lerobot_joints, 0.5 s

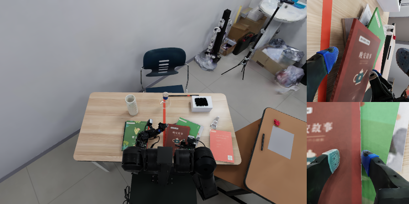R joints -29 14 -15 94 24 -21 -4, 229 -161 50, 79 -7 -61, -17 -98 -10, 31. L joints -5 -6 12 70 -71 -7 43, 313 -1 84, 51 -74 -44, 9 -46 88, 83. Camera -174 41 1218, 53 3 -85, 3 -100 -2
{"right_j1.pos": -28.6, "right_j2.pos": 14.1, "right_j3.pos": -14.8, "right_j4.pos": 93.8, "right_j5.pos": 23.9, "right_j6.pos": -21.2, "right_j7.pos": -4.2, "right_grip.pos": 33, "left_j1.pos": -4.9, "left_j2.pos": -5.9, "left_j3.pos": 12.1, "left_j4.pos": 70.0, "left_j5.pos": -70.9, "left_j6.pos": -7.3, "left_j7.pos": 42.8, "left_grip.pos": 88}

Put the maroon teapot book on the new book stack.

{"right_j1.pos": -28.7, "right_j2.pos": 14.2, "right_j3.pos": -14.8, "right_j4.pos": 93.8, "right_j5.pos": 23.8, "right_j6.pos": -21.1, "right_j7.pos": -4.2, "right_grip.pos": 32, "left_j1.pos": -4.1, "left_j2.pos": -3.2, "left_j3.pos": 14.0, "left_j4.pos": 64.0, "left_j5.pos": -68.5, "left_j6.pos": -11.7, "left_j7.pos": 37.5, "left_grip.pos": 88}
